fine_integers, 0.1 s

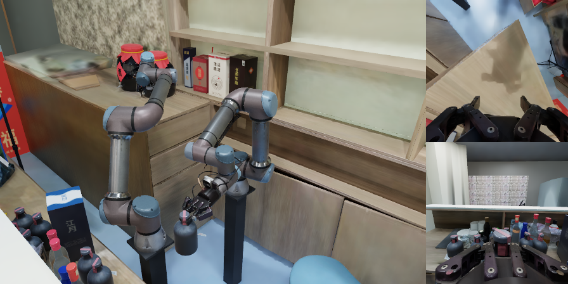R -278 308 301, -10 97 -21, 99 10 1, 29. L 640 -179 453, 43 -24 -87, 53 85 2, 88. Camera -1034 904 1119, 63 -62 -46, -70 -71 0
-27820,30794,30112,-12776,-14245,-10355,2874,64007,-17904,45321,7294,25374,-1616,8759

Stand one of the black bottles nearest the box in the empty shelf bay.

-32854,20577,34800,-11429,-14898,-9295,0,64013,-17910,45327,7294,25373,-1622,8760
